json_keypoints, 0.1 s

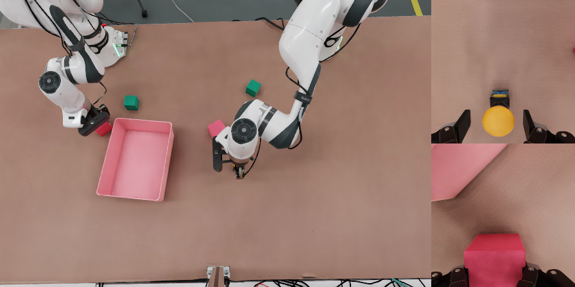R 391 -490 32, 0 1 -100, 67 -74 -1, 57. L 590 96 65, 0 0 -100, -100 -1 0, 70. Camera 849 24 1054, -33 -1 -94, 2 100 -2
{"right": {"points": [391.5, -491.0, 151.8, 365.4, -461.8, 32.1, 416.8, -518.7, 31.6]}, "left": {"points": [590.2, 95.0, 184.9, 545.5, 94.9, 64.8, 635.5, 96.2, 65.0]}}

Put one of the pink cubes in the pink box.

{"right": {"points": [390.8, -490.8, 155.7, 378.1, -476.4, 35.9, 402.7, -503.7, 35.6]}, "left": {"points": [588.4, 96.5, 187.8, 542.9, 95.9, 68.0, 633.0, 97.4, 67.7]}}
